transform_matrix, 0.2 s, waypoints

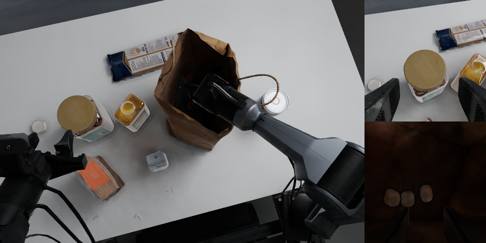R 357 -120 90, 16 -17 -97, 89 -41 22, 34. L 314 238 296, 69 -13 -71, -19 -98 0, 60. Camera 204 15 791, 16 -6 -99, -25 -97 2
right matrix: 0.436 0.885 0.161 0.357 0.896 -0.410 -0.169 -0.120 -0.083 0.218 -0.972 0.090; gripper: 0.034
left matrix: 0.701 -0.190 0.688 0.314 -0.137 -0.982 -0.131 0.238 0.700 -0.003 -0.714 0.296; gripper: 0.060

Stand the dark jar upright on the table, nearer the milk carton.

right matrix: 0.330 0.934 0.136 0.365 0.944 -0.328 -0.032 -0.106 0.015 0.139 -0.990 0.122
left matrix: 0.703 -0.193 0.684 0.314 -0.142 -0.981 -0.131 0.238 0.696 -0.005 -0.718 0.295
